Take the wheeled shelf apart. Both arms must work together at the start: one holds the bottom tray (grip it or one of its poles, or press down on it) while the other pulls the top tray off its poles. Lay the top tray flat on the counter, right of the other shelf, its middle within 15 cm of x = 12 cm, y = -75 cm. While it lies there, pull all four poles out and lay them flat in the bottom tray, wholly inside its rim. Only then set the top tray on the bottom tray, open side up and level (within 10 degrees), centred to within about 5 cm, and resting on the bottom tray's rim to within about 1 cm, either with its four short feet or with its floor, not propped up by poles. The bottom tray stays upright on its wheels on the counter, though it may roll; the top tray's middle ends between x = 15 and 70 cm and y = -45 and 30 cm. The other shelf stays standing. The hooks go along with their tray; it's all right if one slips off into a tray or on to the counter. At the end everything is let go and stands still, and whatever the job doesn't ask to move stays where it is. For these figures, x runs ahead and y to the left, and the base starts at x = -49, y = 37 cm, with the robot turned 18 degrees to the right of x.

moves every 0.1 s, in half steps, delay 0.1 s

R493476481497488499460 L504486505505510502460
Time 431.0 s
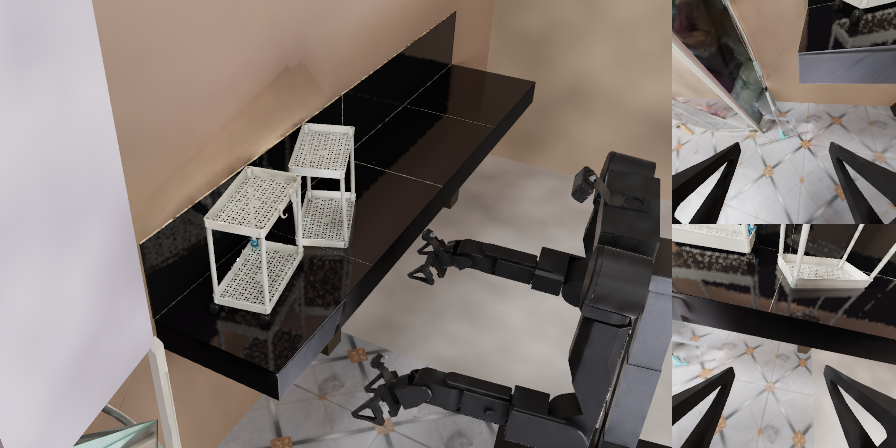C534 R554839694422550539536485592100e667819657 L510842563417552520533517593099e618819516

R484452461497476497460 L507472512510520505460
R477424461501472502460 L505462502512522508464
R477416466501472504468 L508462497512522508484
R474418469500474504484 L508468497509518507500
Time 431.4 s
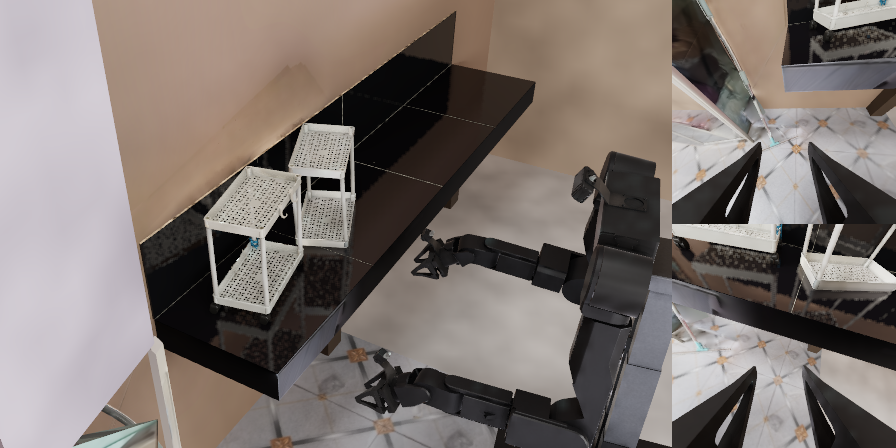C534 R553835685421556524521489597045e667818660 L511838567420548536546510588050e618818512

R473416467500474504495 L508466497509518507500
R474420465501472502500 L507462502513520506500
R475422467501474504500 L505466496509518507500
R476422469501474504500 L504466494509518507500
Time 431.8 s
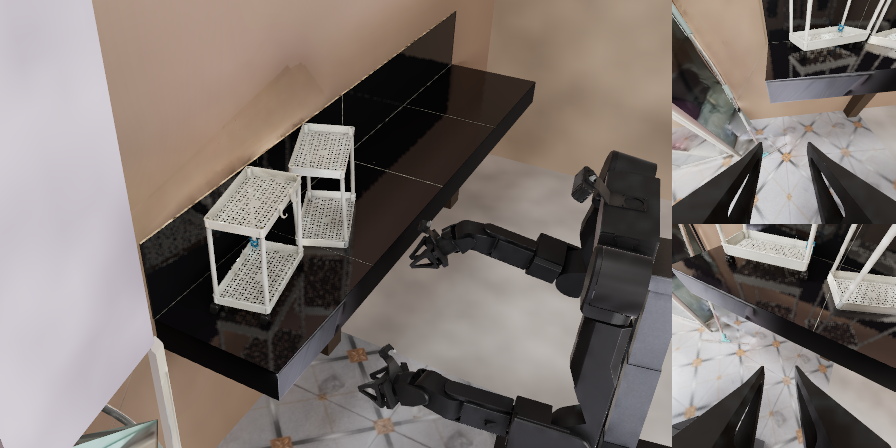C534 R549824677419558506503493600033e663816665 L513832569425541552559505581049e616815506

R476424464499472503500 L506464500513520506500
R477426468501476504500 L503468497511518507500
R476424470503476503500 L501468497510518509500
R479426461501472502500 L502468499511522507500
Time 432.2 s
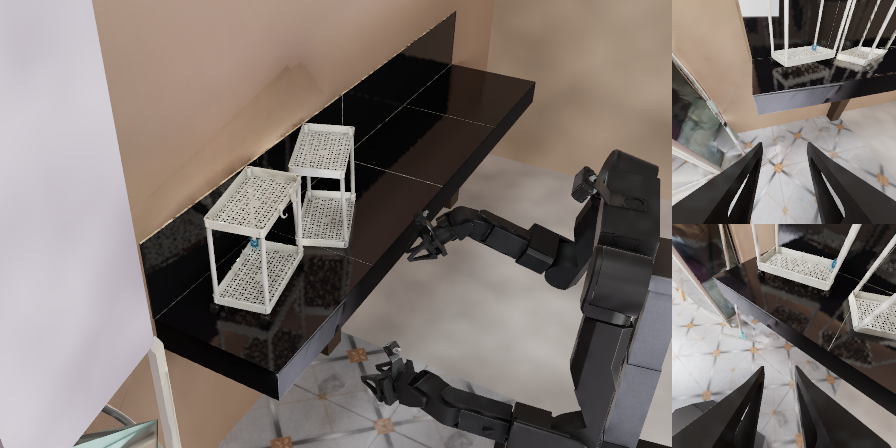C534 R546813668420559490484496599033e657813671 L516825571433533567571501571049e614812500

R478428470503474503500 L497468499510518505500
R478430470503474503500 L494466500509518507500
R479432465502472499500 L501464508513522506500
R479438472502476499500 L498472505508520505500
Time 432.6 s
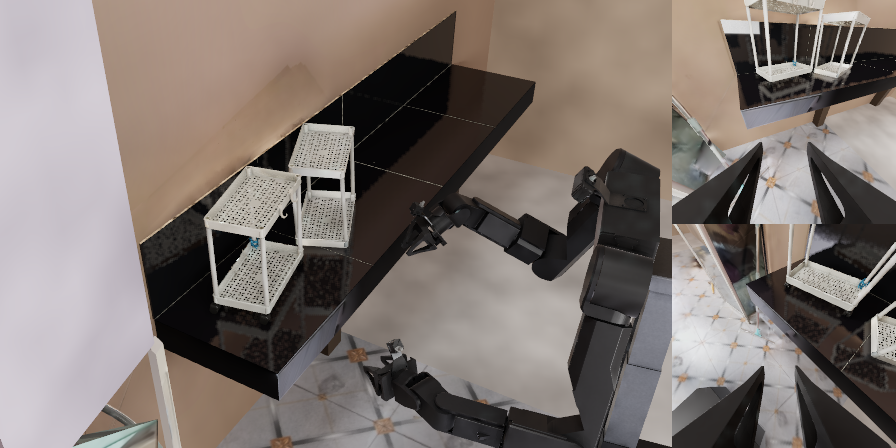C534 R542800658426560471462499593033e647808676 L518818573445522581582498557049e610808495

R477440472504476499500 L498472505509520507500
R480448469502472495500 L503470509513524506500
R478452476503476497500e455442553 L500474506510518503500
R477448479506478498500e454430560 L498472505510518505500
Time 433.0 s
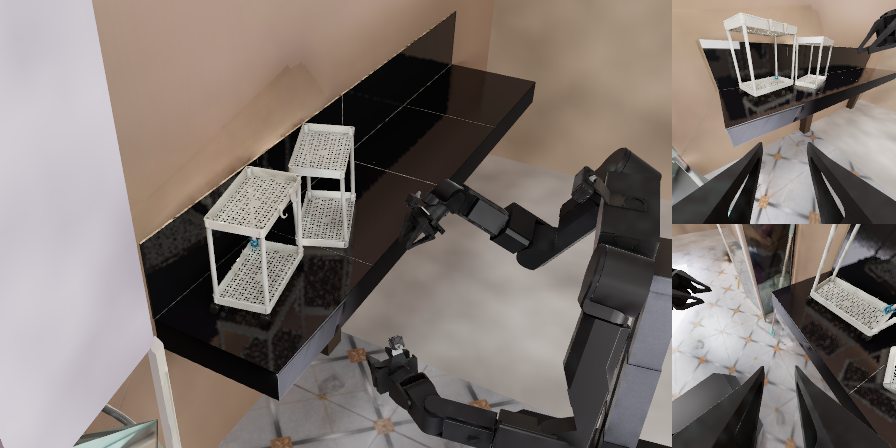C534 R539788649434561457445500584033e636801681 L519812575457514589590498543049e604805492

R483452478511474494500 L506466511513524506500
R480454480506478498500 L499474509508520504500
R475450473504476499500e448426538 L496474506508518505500
R478452463504472494500e443412542 L503472508512520504500
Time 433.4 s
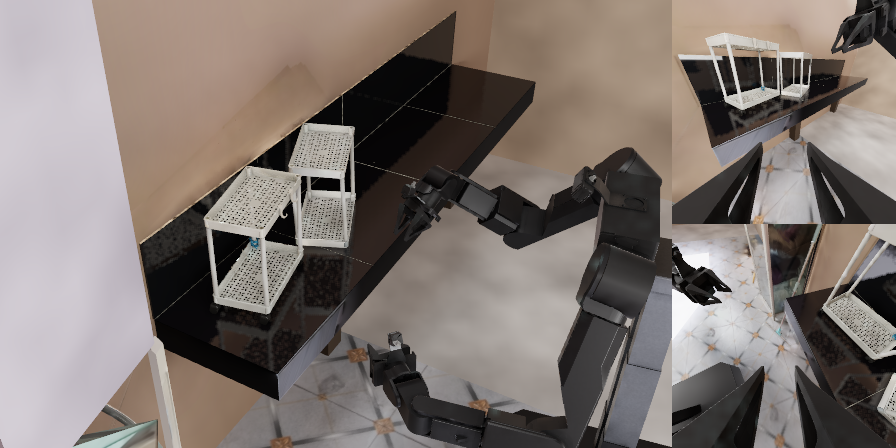C534 R537780644443564449433499574033e628791688 L521807577471505595596499530049e599802492

R479460484511480496500 L498480505508514504500
R478452487508480497500 L493490498
R481456471506472493500e445412518 L495500498
R476462475507478495500e453410522 L497504499
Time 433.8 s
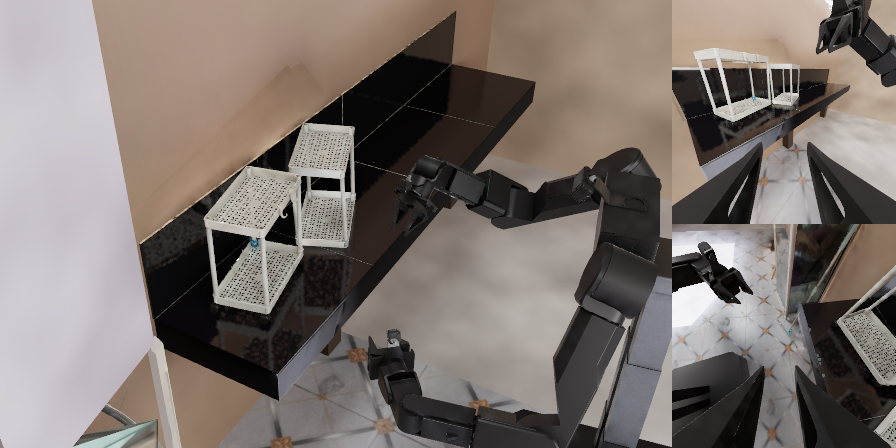C534 R535772636459568440418501557033e618776693 L522803578479499598598500521049e594800492

R476450481510482498500 L497502499
R482460487504482494500 L497504499
R480470482504482494500e462424501
R480468473502486499500e467422504
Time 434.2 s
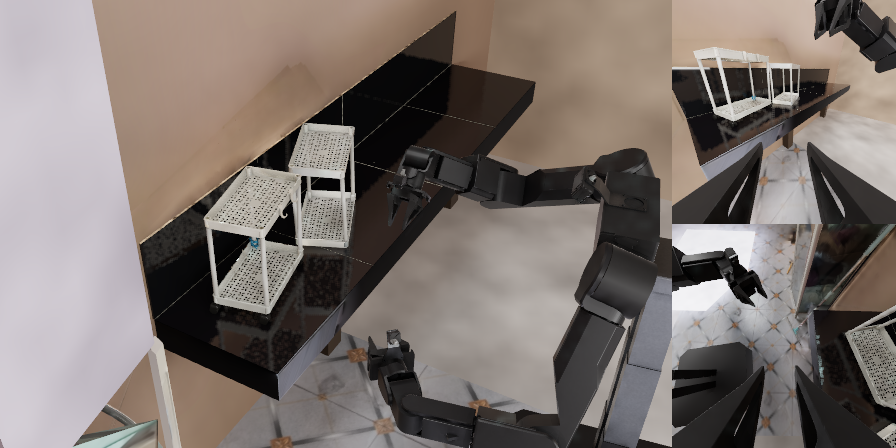C534 R533764632469571437411501545033e610762695 L522804578479500598598499521049e594800492

R484472485506488500500
R488478492503490497500 L498496501
R486484492501494497500e483446500
R489478481500492500500e483438500
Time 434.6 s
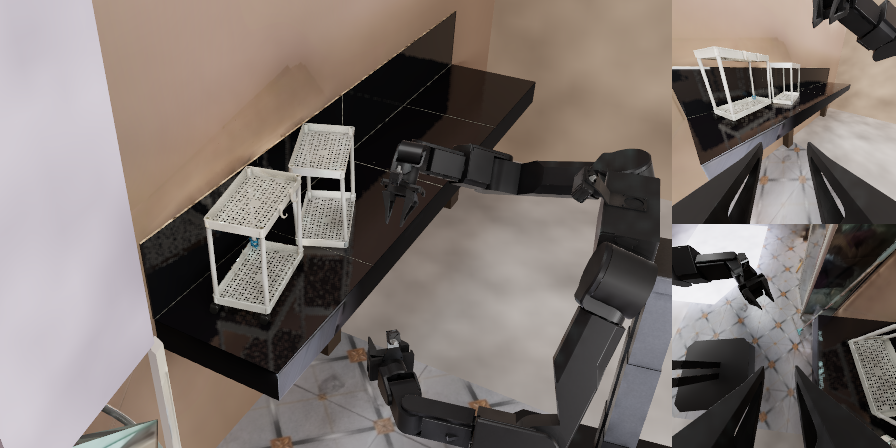C534 R531761629474573437408501539033e606753695 L522803578478500598598500522049e594800492

R491480493506492500500
R487480500
R488486496500496500500e491452499
R491484488500492500500e489442498
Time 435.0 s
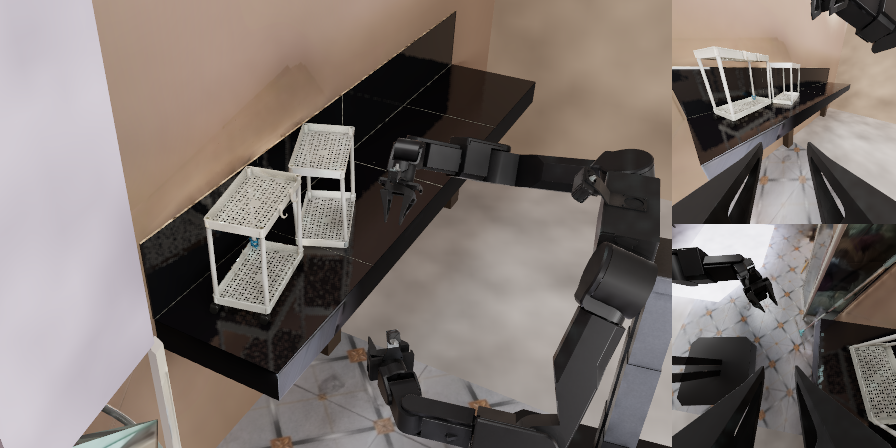C534 R531758626479573435406502533033e603744694 L522803578479500598598500521049e594800492

R492486501506498500500
R489488506
R494498502
R494496502
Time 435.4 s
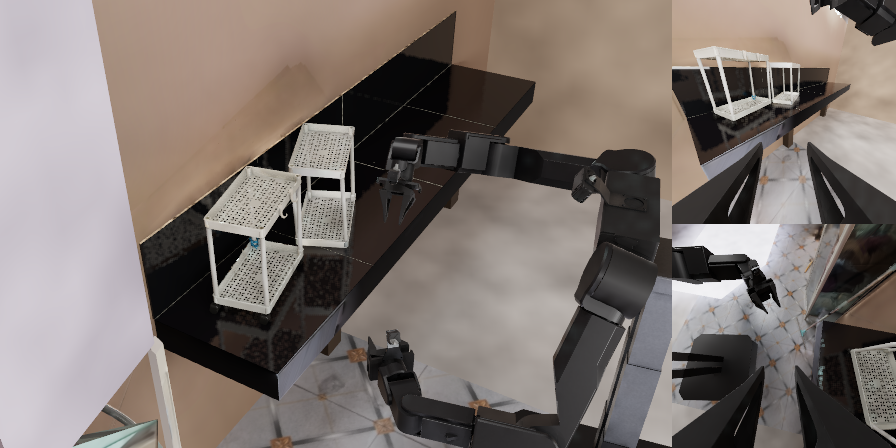C534 R530757626480575437405501532033e602739694 L522803578479500598598500521049e594800492

R497496503
R496496501
R496496501
R496496501
R498494501
R500494500
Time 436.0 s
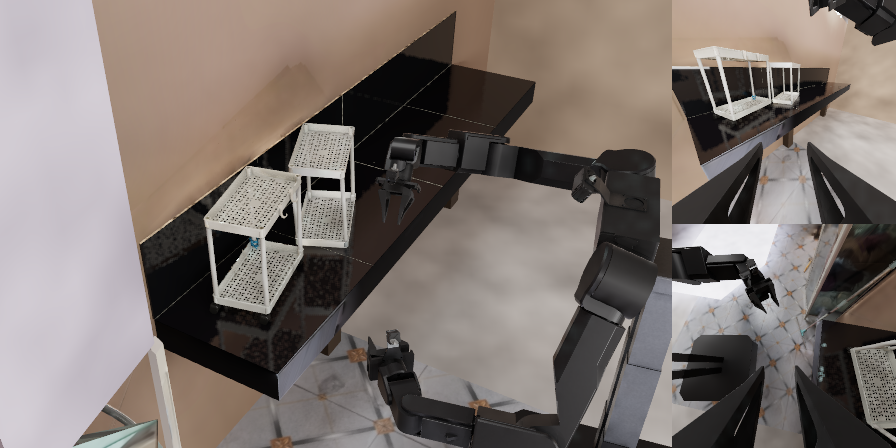C534 R530757626480575437405501532033e602739694 L522804578479500598598500521049e594800492

R500496500
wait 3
B505499501
B510498501
B514496501
B518495500
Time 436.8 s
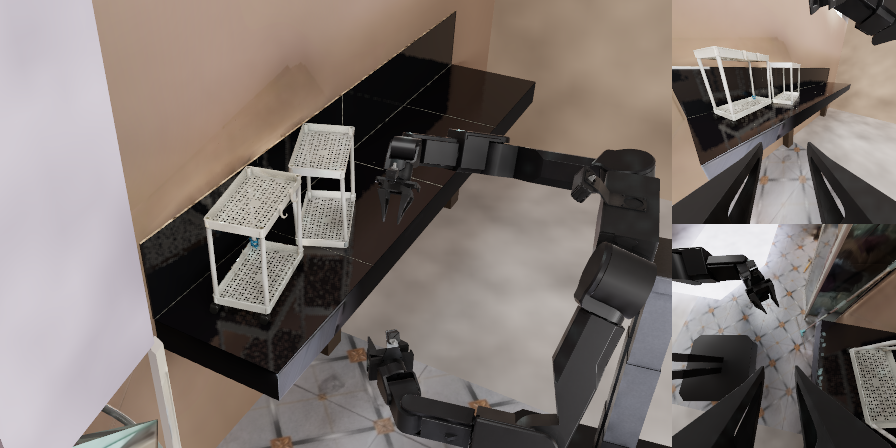C534 R528756627479575437405501532033e601739695 L521804578479500598598500521049e593800493

B520494501
B520494501
B520494500
B520494501
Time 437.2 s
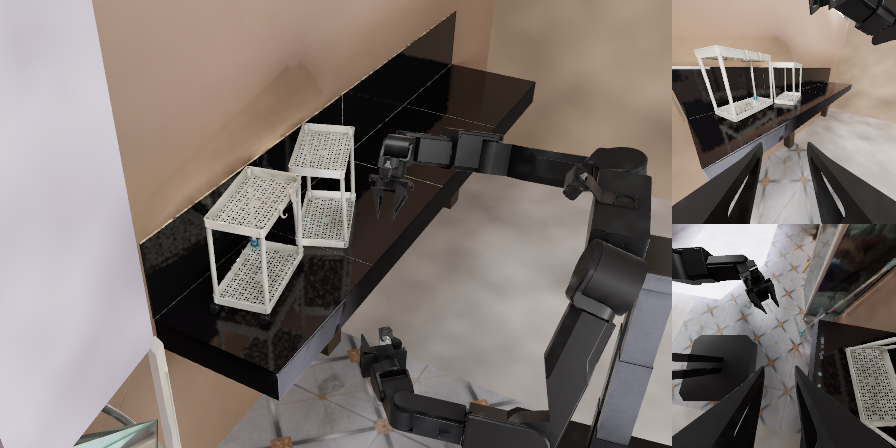C534 R524756629479575437405501532033e597739697 L517804581478500598598500522049e589800495

B520494501
B520494501
B520494500
B520494500
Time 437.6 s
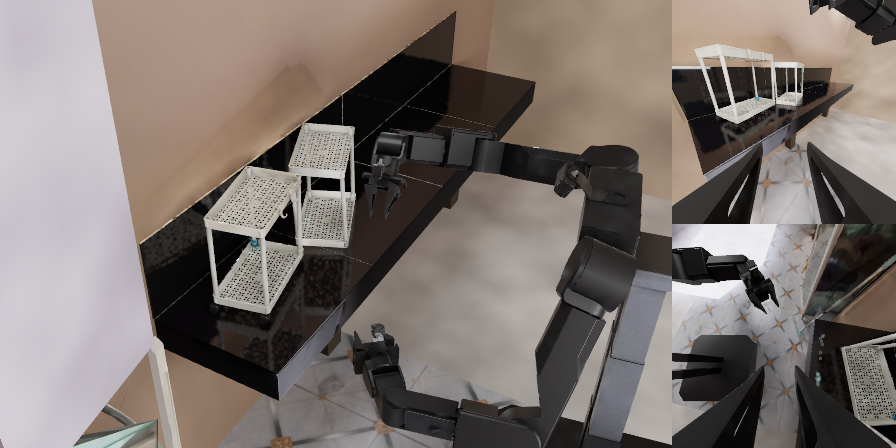C534 R521756632479575437405501532033e594739699 L513804583478500598598500522049e586800498

B520494501
B520494501
B520494501
B520493500
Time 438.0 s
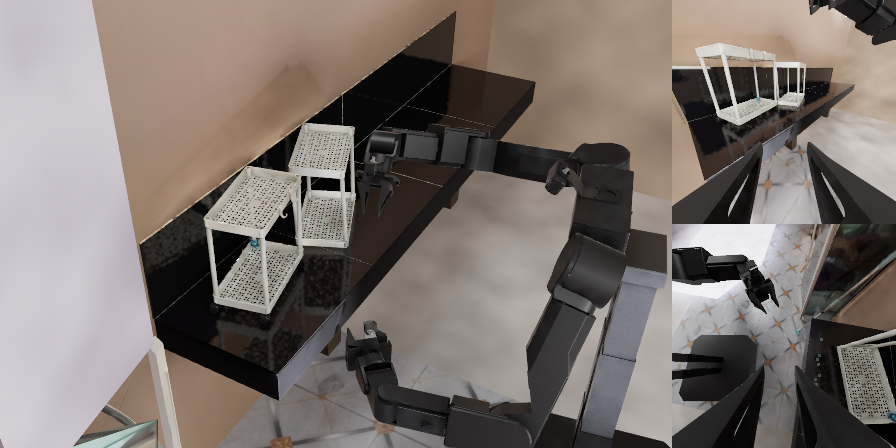C534 R516756634480575437405501532033e589739703 L509804586478500598598500522049e581800501

B520493500
B520493501
B520494501
B520494501
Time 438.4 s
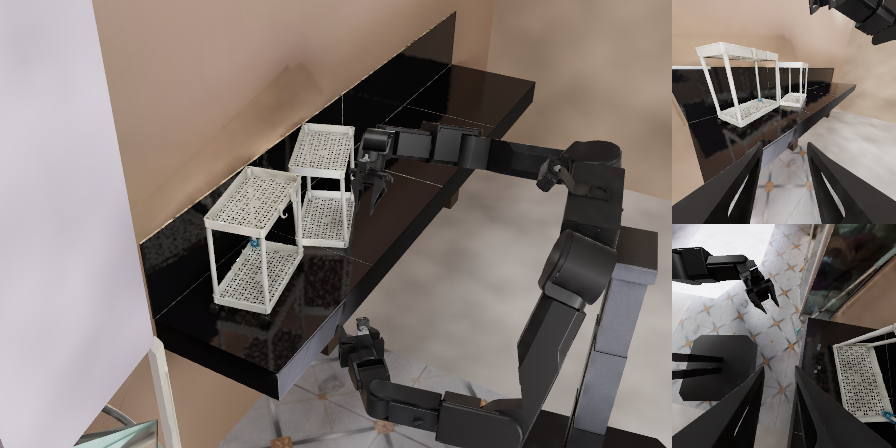C534 R513756637480575437405501532033e585739705 L505804588478500598598500522049e578800503

B520494501
B520494501
B520494501
B520494500
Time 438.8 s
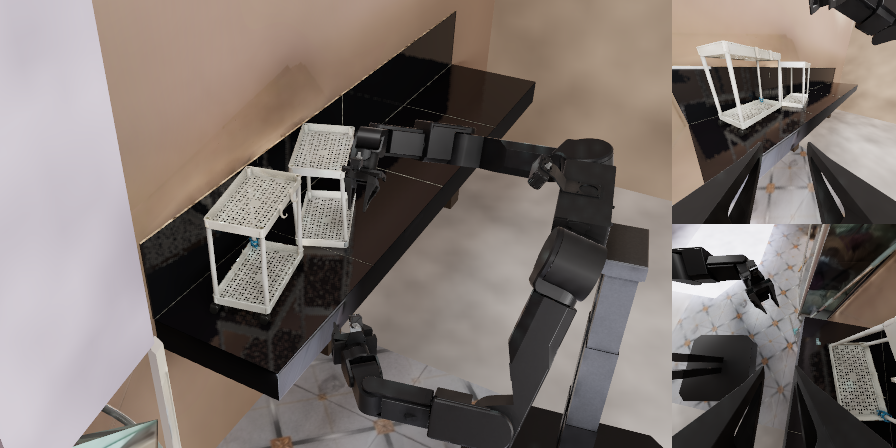C534 R509756640480575437405501532033e581739708 L501804591478500598598500522049e574800506

B520494500
B520494501
B520494501
B520494501
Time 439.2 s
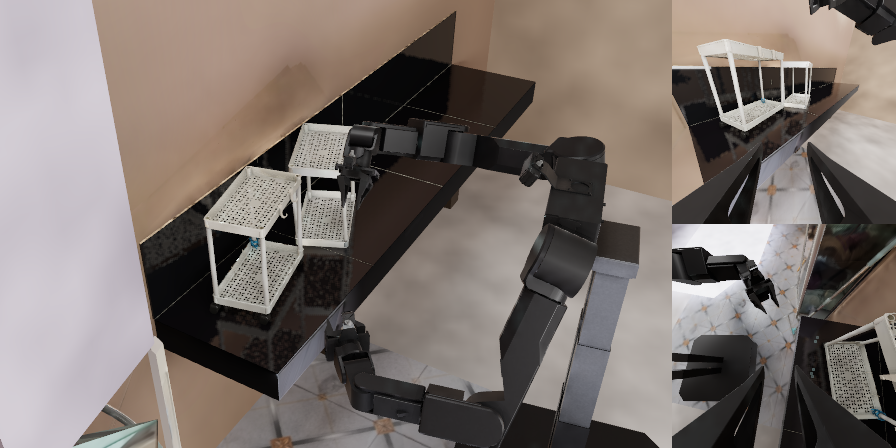C534 R505756642480575437405501532033e577739710 L497804594478500598598500522049e570800508

B519493501
B519493501
B519493501
B520494500
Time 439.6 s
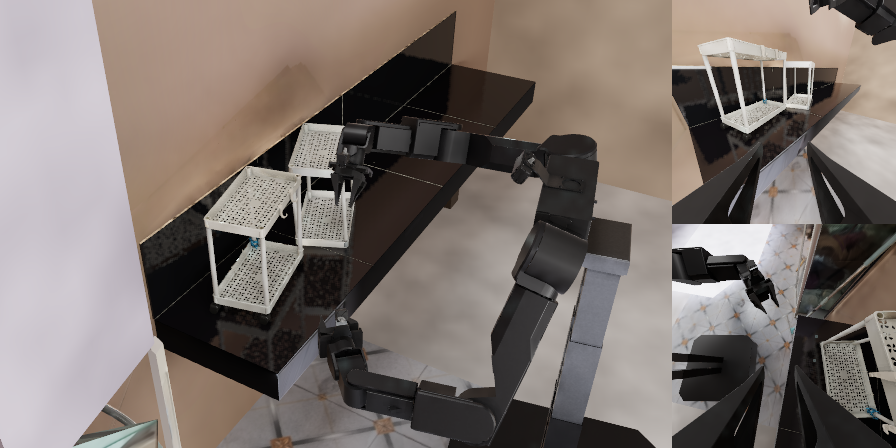C534 R501756645480575437405501532033e573739713 L493804596478500598598500522049e566800511

B520494500
B520494501
B520494501
B520494501
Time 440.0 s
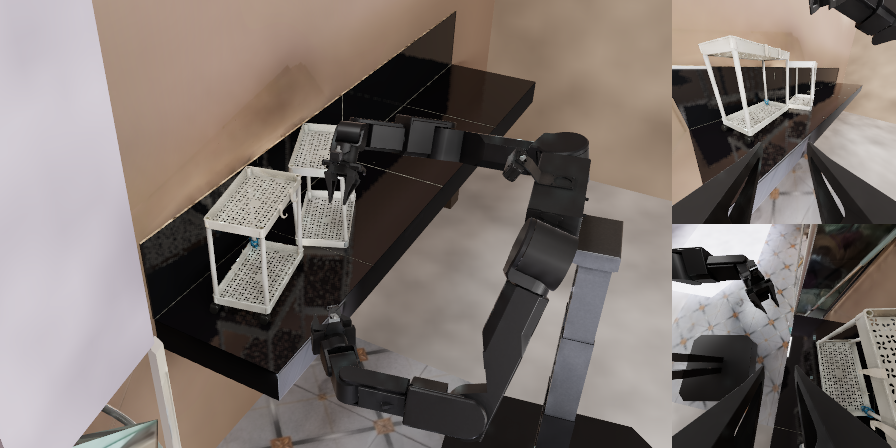C534 R496756648480575437405501532033e568739716 L489804599478500598598500522049e562800514

B520494501
B520494501
B520494500
B520494500
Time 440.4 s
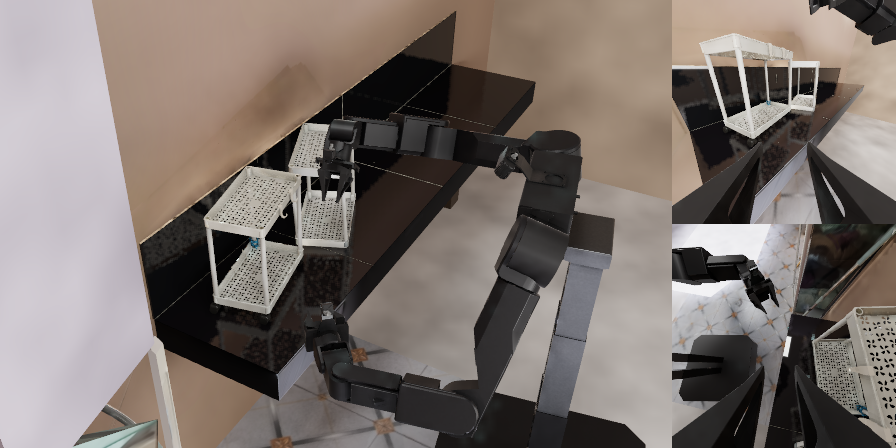C534 R492756650480575437405501532033e564739719 L485804602478500597597500522049e558800517

B520494501
B520493501
B520493501
B520493501
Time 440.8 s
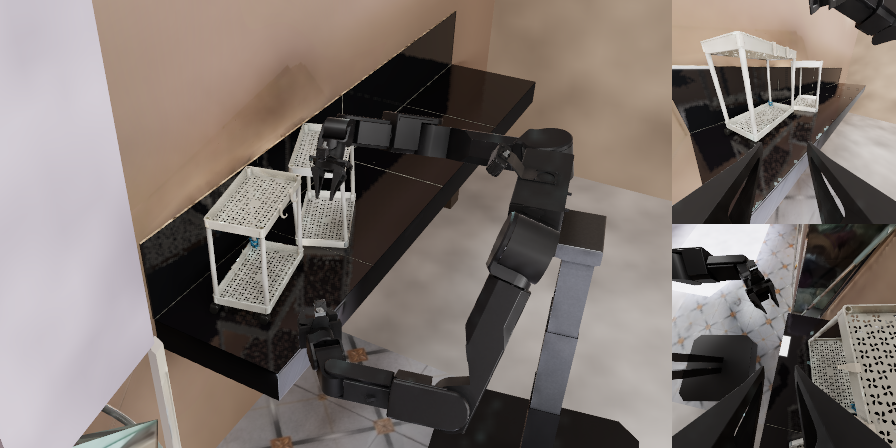C534 R488756653480575437405501531033e560739721 L481804604478500597597500522049e554800520

B520494500
B520494500
B520494501
B520494501
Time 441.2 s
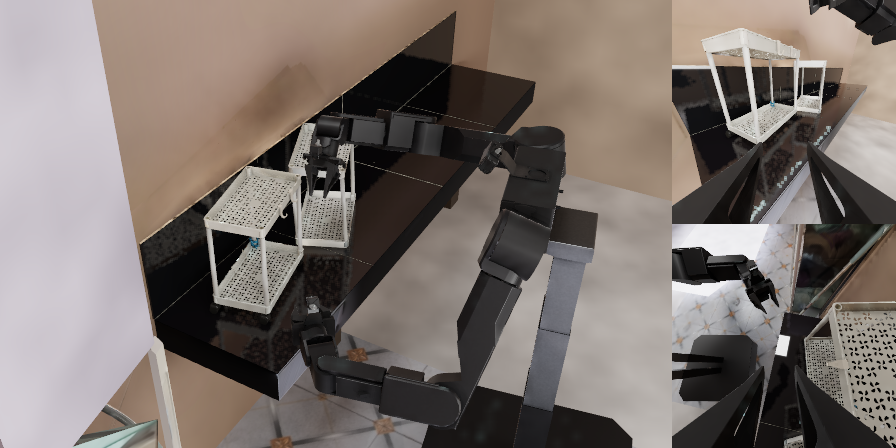C534 R484756655480575437405501531033e557739724 L477804607478500597597500522049e550800522

B520494501
B519494501
B519494501
B519494500
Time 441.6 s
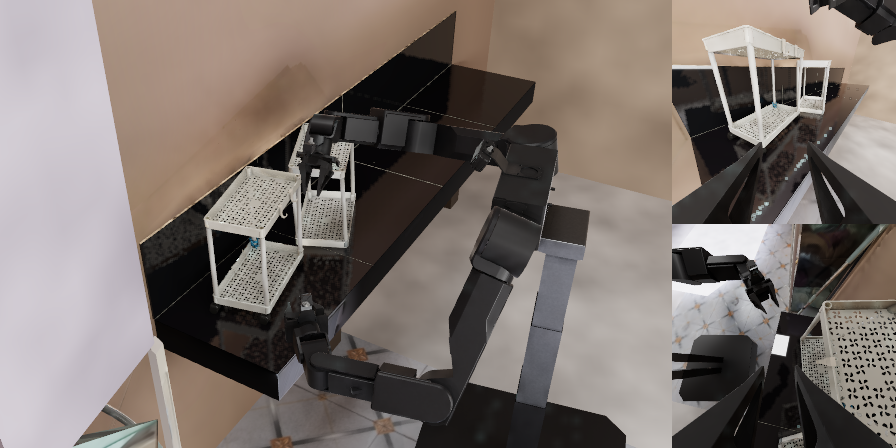C534 R480756658480575437405501531033e552739727 L473804609477500597597500523049e547800525

B520494500
B520493501
B520493501
B520493500
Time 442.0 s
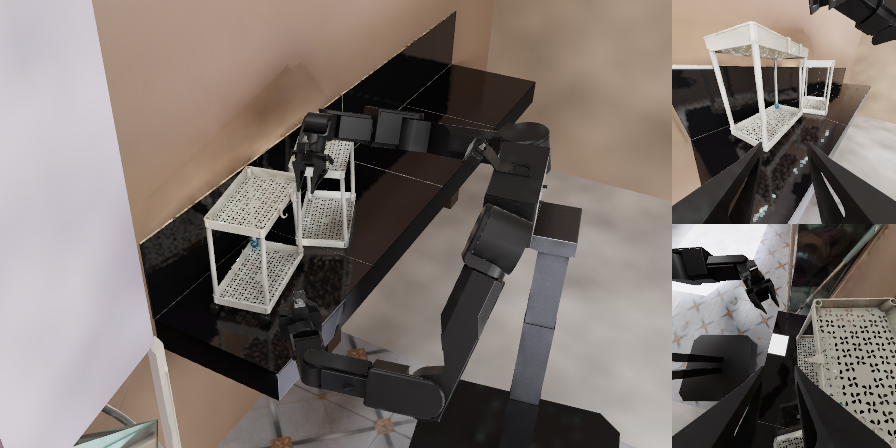C534 R476756661480575437405501531033e548739729 L469804612477500597597500523049e543800527

B520494500
B520494501
B520494501
B520494501
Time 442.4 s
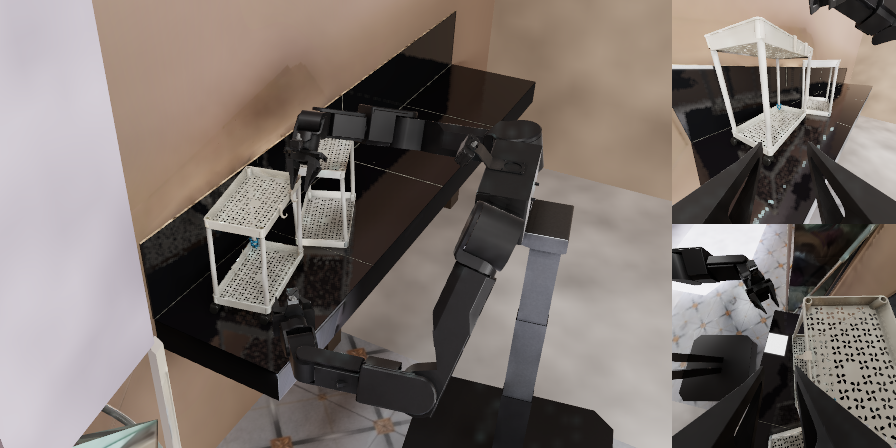C534 R472756663480575437405501531033e544739732 L465804615477500597597500523049e539800530

B520494501
B520494501
B520494501
B520494500
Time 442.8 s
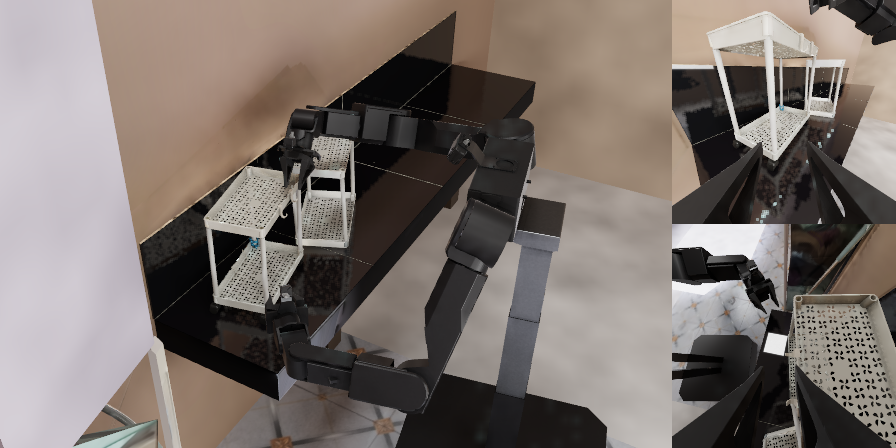C534 R468756666480575437405501531033e540739735 L461804617477500597597500523049e535800533

B520493500
B515495501
B510496500
B506497500
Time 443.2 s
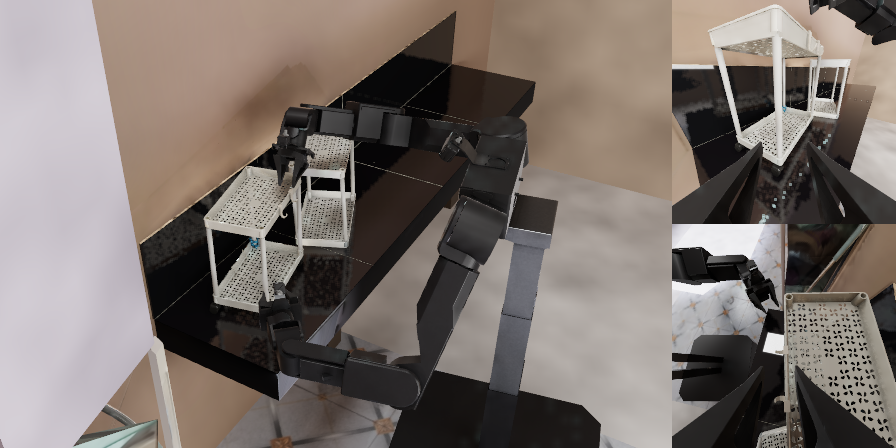C534 R464756669480575437405501531033e536739737 L457804620477500597597500523049e531800535

hold
hold
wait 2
R499510498508500497500 L492498520
R499520498516500497500 L485498541
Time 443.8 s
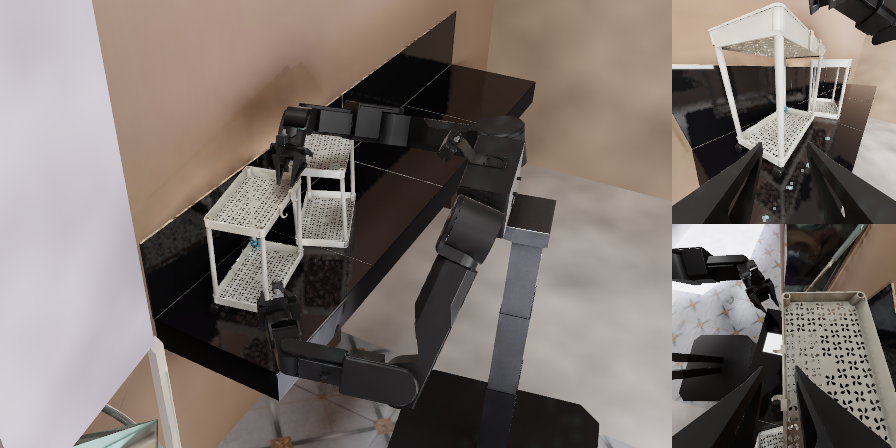C534 R464757669480575437405501531033e535738738 L456804620477500597597500523049e530800536

R500530494523498494500 L480494558
R497534486529496492500e479442478 L483498567
R495540480528496490500e475436473 L485502565501500497487
R494544494529500492500 L484502563499500498487
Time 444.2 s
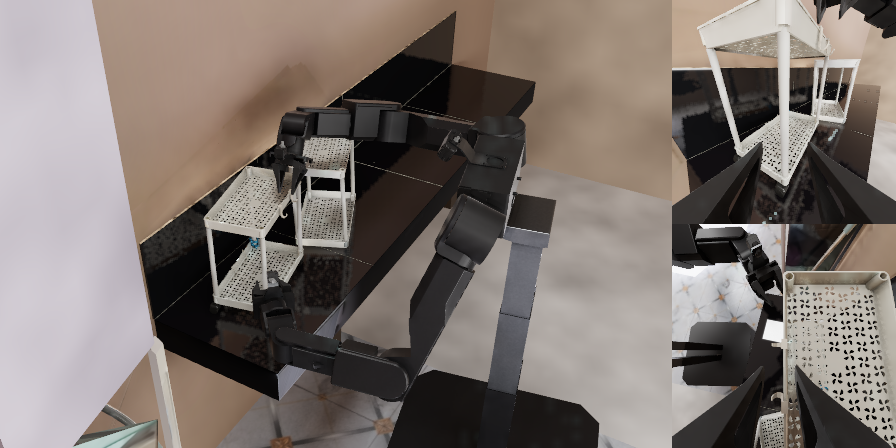C534 R464763669485585450405500530033e533734736 L452802630477500597597501523047e525801543

R496550495513500495500 L487504560499500498492
R498556494507500495500e492500490 L488504557
R501544496e495498493 L496504535
R501526502 L500506517
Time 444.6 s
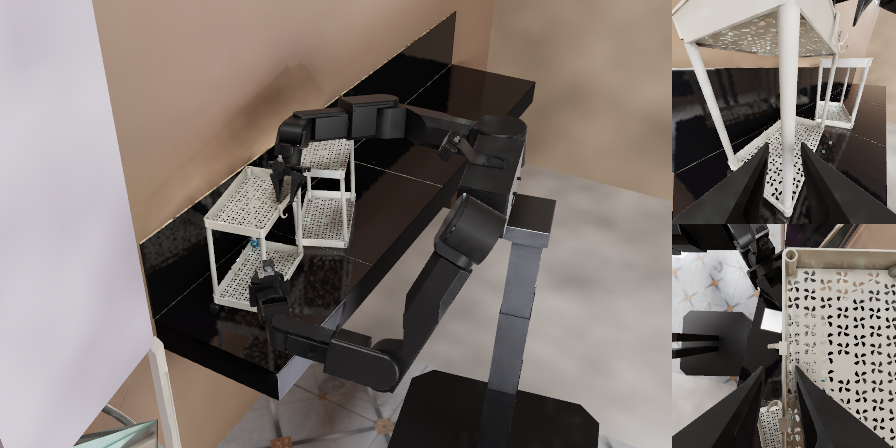C534 R464772668488590458404501529033e531729733 L450802641476500597597501524035e522802550

R496504499 L501506504
R496502499 L501506502
R496502499500500500483 L501504504499502498487
R497502497500500500483 L501504504499502498487
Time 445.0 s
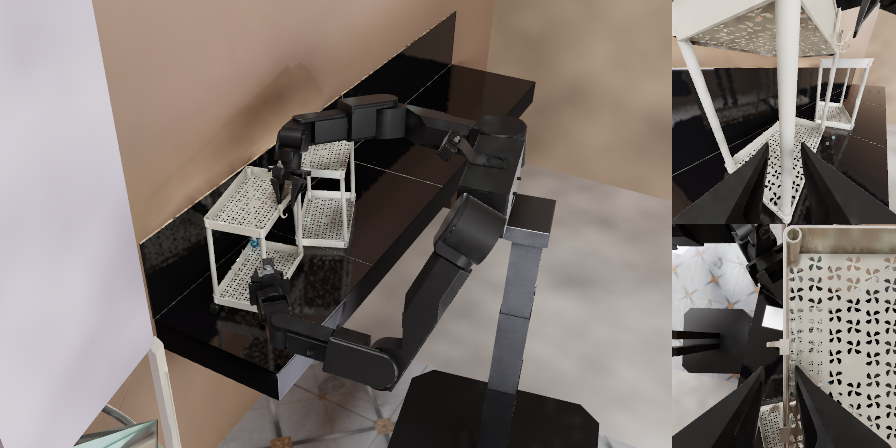C534 R464772668488590458405501530027e531729733 L449802641476501597597500524030e521803551

R499502496500500500490 L501504502502500499492
R501500496 L501500502
L501502502
hold
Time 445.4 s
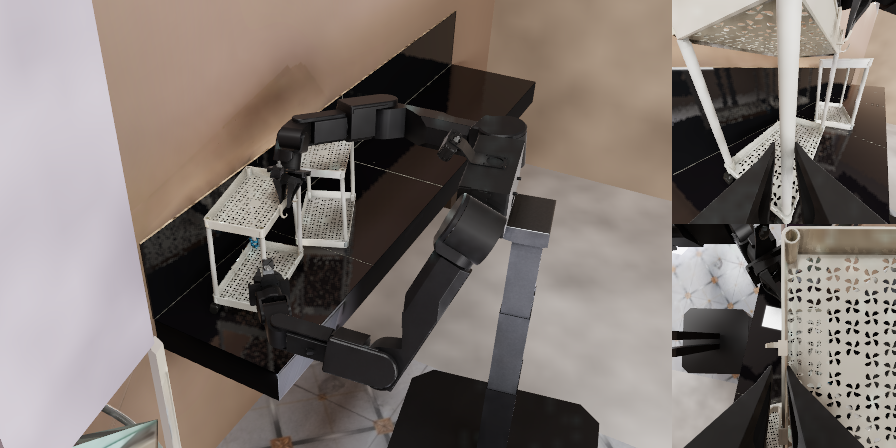C534 R464772668488590458405501530016e531729732 L449802641476500597597500524021e521803551

R502502499500500500484 L501500502500500500479
R500500500500500500484 L501500502500500500479
R502498499500500500494 L500500500500500500490
L500500500500500500491
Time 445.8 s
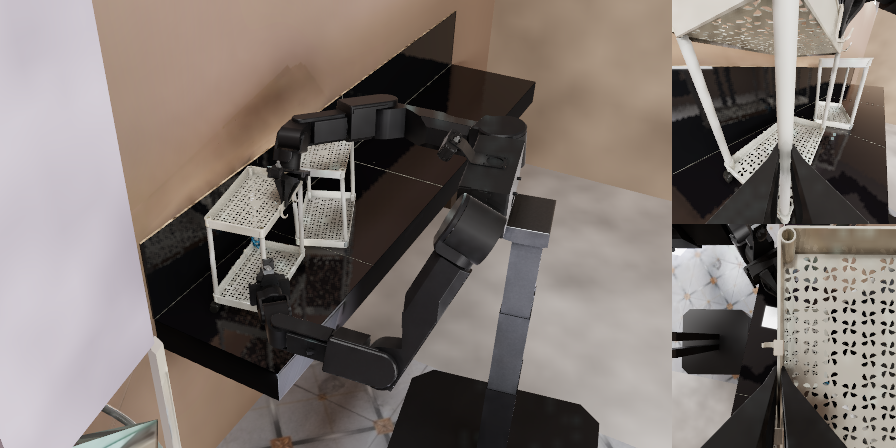C534 R463772668487590459405501531004e531729732 L450802641477500597597500523010e521803551

R503500497 L500500500500500500491
L500500500500500500491
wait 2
R503500497 L501500496
R506500492 L502500493
R513498483500502500497 L505500485
R519498474500504500497e504484505 L508498476
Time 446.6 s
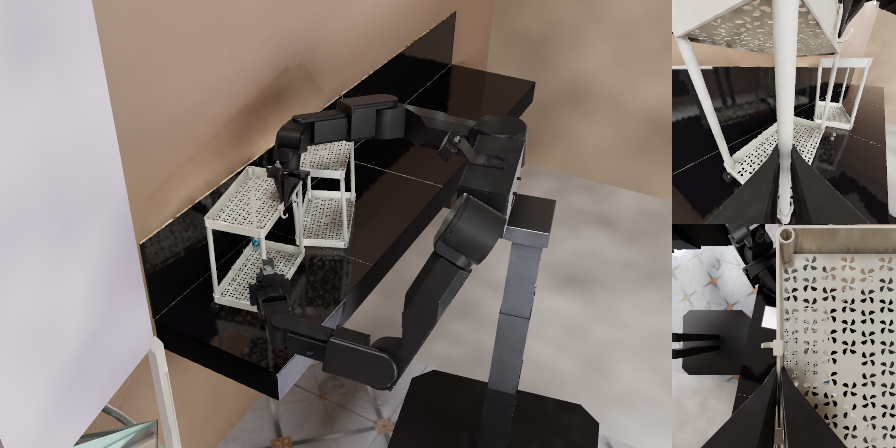C534 R463772668487590459406501533004e531729733 L449802641476500597597500524010e521802551

R527498463499504503497e506482504 L515500465500504500491
R535500460501504502497 L523498464500506500492
R539502454500504500497 L524500460498506501492
R540500452500504500497 L525498457500506500492
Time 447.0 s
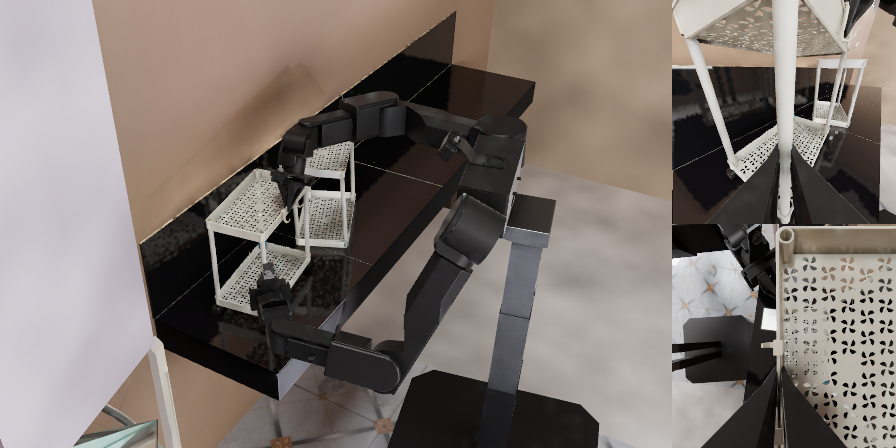C534 R467772661483590460408501540004e531727733 L451802635478500598597499522010e523802547

R540500450500504500497 L525498457500506500492
R537498453500504500497 L523498458499506503492
R528500465 L517498469
R524500466501500502497 L513500472
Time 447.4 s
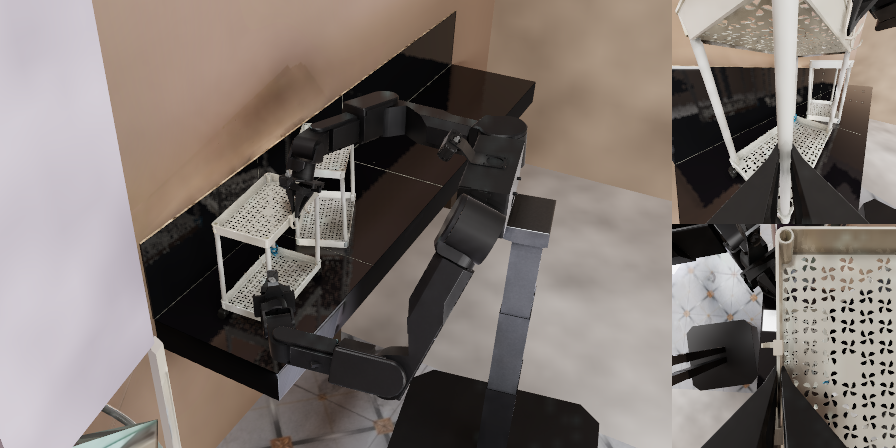C534 R471772655482590461411501545004e531727733 L454802630481500598598500519010e525801542

R520502467501502502497e495488491 L513500472
R523502464500500500497e492488490 L515500469500502500492
R519502474 L514498478
R515500478500498500497 L510498481
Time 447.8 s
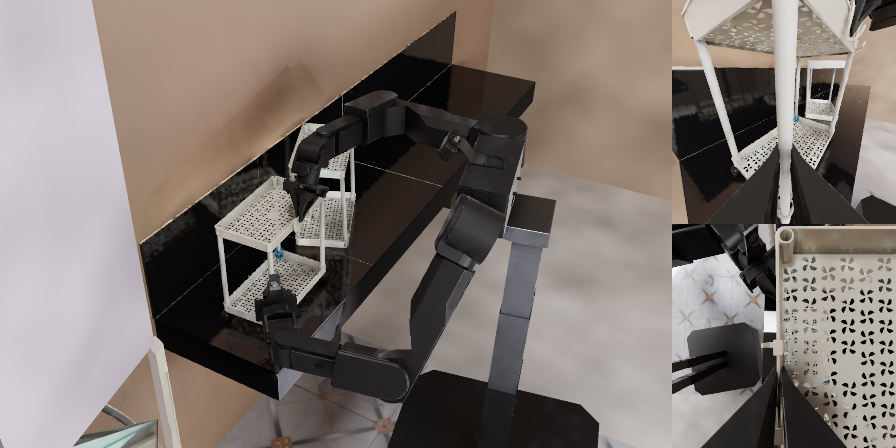C534 R474772650480590462412500548004e530727732 L456802626482500598598500518010e526800539

R515500478500500500497 L510498481500504500492
R519502474 L512500479
R517502475500500500497 L510500480
R515500478 L509500482
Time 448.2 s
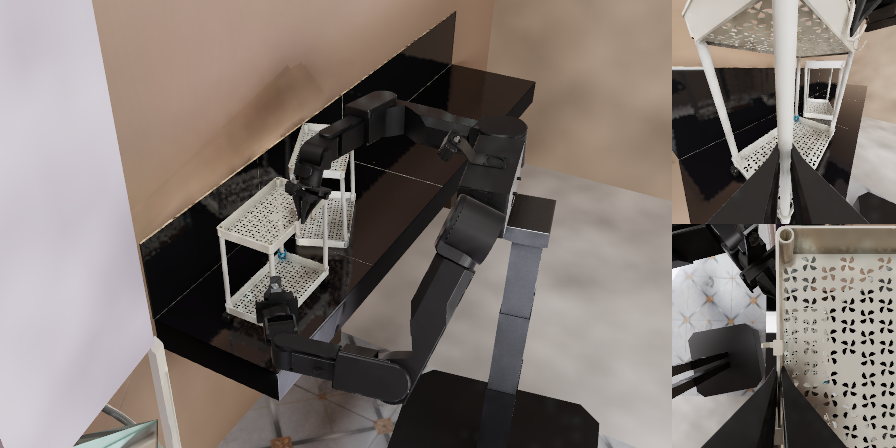C534 R475772648479590462413501550004e530727731 L457802624483499599599500517010e527799538

R515500478 L511500483
R511502483 L510500486
R510502486e495490493 L509500488
R509500488e495488493 L507498489
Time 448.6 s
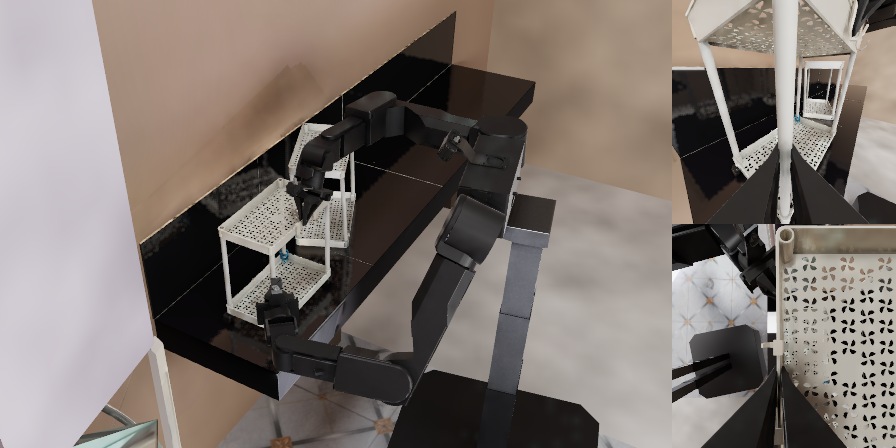C534 R476772647478590462414501550004e530726731 L457802623483499598598500517010e527799537

R509500488 L507498491
R509500488 L507498491
R507500491 L504498494
R506500494 L501498496
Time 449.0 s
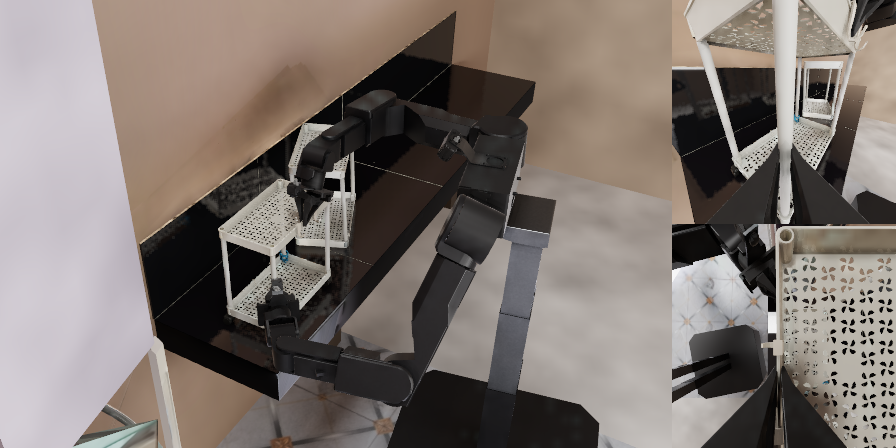C534 R476772646479590462413500550004e529726730 L458802622483499599599500517010e528799537

R504500494
R504500494
R503500497
R503500497
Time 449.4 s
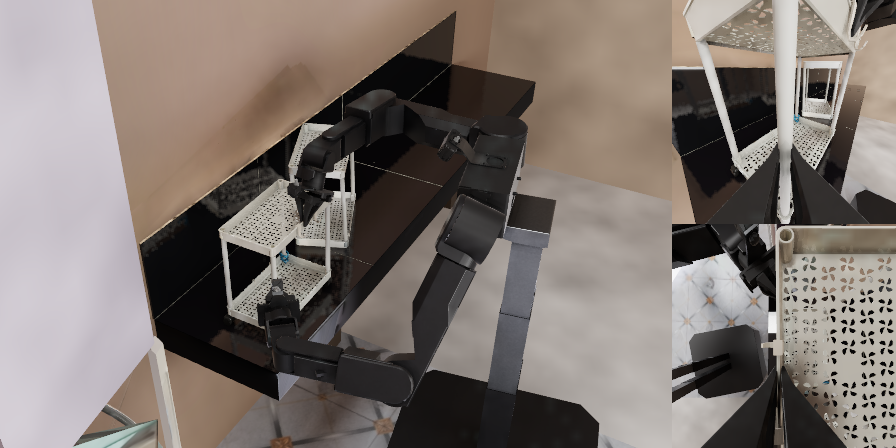C534 R476772646479590462413500550004e529725730 L458802622483500599599500517010e528799536

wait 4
R502482499
R501464497
R500430500
R498406501499502504497 L496500499
R500414525498508507497 L496500499
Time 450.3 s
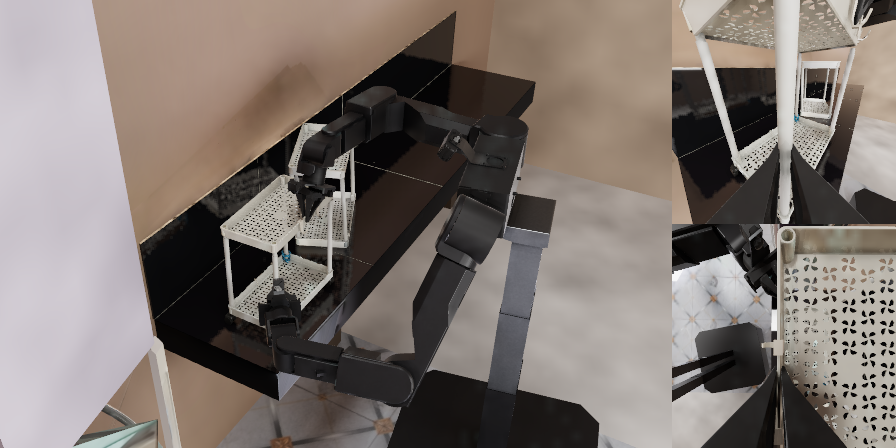C534 R479764646482591463413503549004e530721731 L458802622484500599599500516010e528799536

R504442554498516507497
R510476583499522503497
R508484607499528503497e568480574
R508484603497528503497e571478569
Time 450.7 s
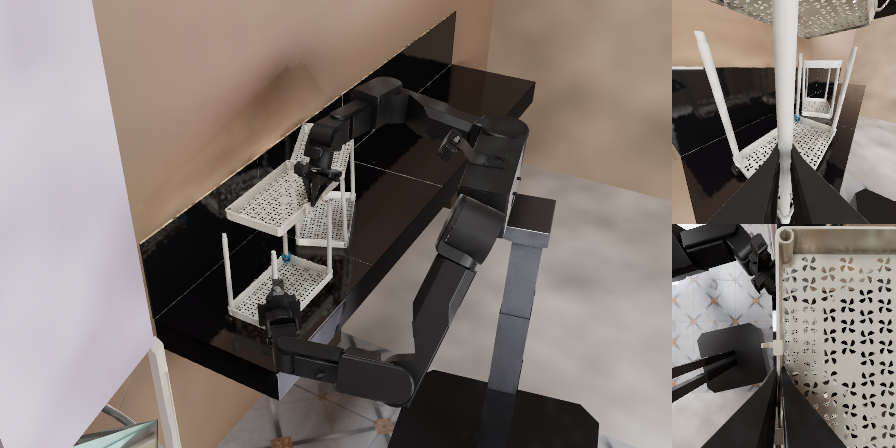C534 R482759651479591463416502553004e534717735 L458802621483500599599500517010e528799536

R510486600502526506497
R513488597499524504497
R515490597499524503497
R513488599499526503497
